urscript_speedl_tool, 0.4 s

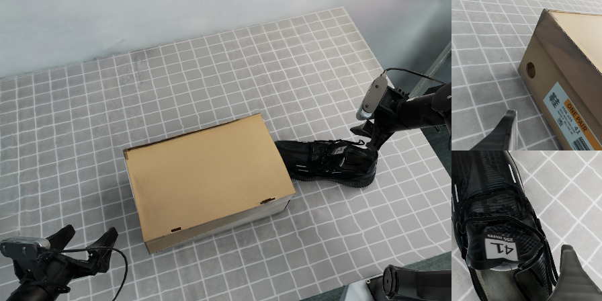R 299 657 412, -36 85 37, 50 -16 85, 34. L -256 649 163, 32 45 83, 92 -36 -15, 98. Camera 810, 0 89 46, 100 0 0

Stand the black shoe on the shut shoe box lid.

speedl(in_tool([-0.030, -0.019, 0.005, 0.04, -0.06, -0.13]), a=5) # right
rq_move(149) # right
speedl(in_tool([0.000, 0.000, 0.000, 0.00, 0.00, 0.00]), a=5) # left
rq_move(6) # left
